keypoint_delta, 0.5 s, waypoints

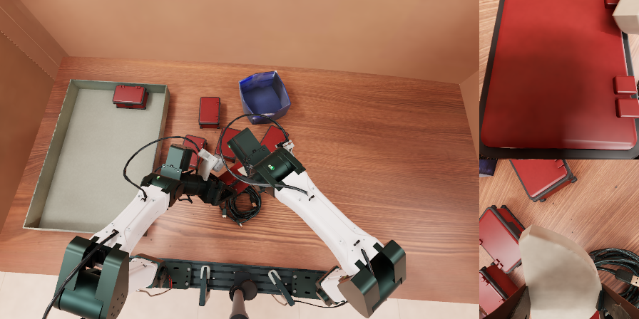R 59 719 226, 0 94 35, 48 30 -82, 45. L -29 786 183, 80 59 5, 52 -66 -55, 72. Camera 893, 1 94 33, 100 -1 0

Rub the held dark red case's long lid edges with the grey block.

R526504514530515460484487533 L501498498477528521521472480
